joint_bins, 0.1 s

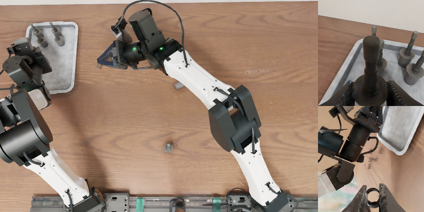R joints 38 139 120 -17 -50 47, 412 226 178, -5 92 -38, 27 -36 -89, 15. L joints 29 122 61 40 12 4, 498 493 88, 90 27 -35, 29 -96 0, 26. Camera 28 39 888, 32 2 -95, 0 -100 -2

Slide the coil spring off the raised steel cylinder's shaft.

128 128 129 127 128 128 0 127 137 136 128 129 128 0
